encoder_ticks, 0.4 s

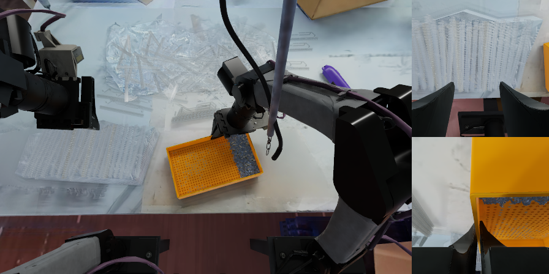R joints 28 114 79 -50 -12 103, 308 -4 42, -3 22 -98, -96 -28 -3, 2. L joints 11 78 76 -66 5 11, 270 295 194, 38 -1 -93, -1 -100 0, 55. Camera 49 23 622, 40 0 -92, 0 -100 0
2369,3346,2942,1479,1913,3218,2,2171,2939,2913,1301,2100,2169,55

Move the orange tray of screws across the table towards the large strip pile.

2373,3354,2918,1495,1901,3240,0,2171,2939,2913,1301,2100,2169,55
